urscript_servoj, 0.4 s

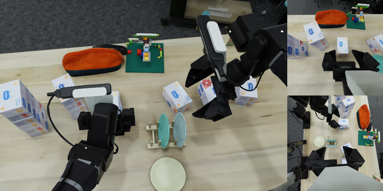R joints 10 97 98 -83 -40 -77, 299 -71 227, -1 66 -76, 100 1 -1, 84. L joints -21 69 33 -4 -14 -12, 348 168 95, 77 -2 -64, -3 -100 1, 83. Camera 19 90 768, 49 -5 -87, -11 -99 0
servoj([0.1773, 1.6879, 1.7019, -1.4448, -0.7012, -1.3406]) # right
rq_move(25) # right
servoj([-0.3659, 1.2119, 0.5676, -0.0628, -0.2507, -0.2173]) # left
rq_move(28) # left

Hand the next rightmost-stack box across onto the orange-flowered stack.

rq_move(27) # right
servoj([-0.3245, 1.3750, 0.5325, 0.1173, -0.2021, -0.1764]) # left
rq_move(26) # left
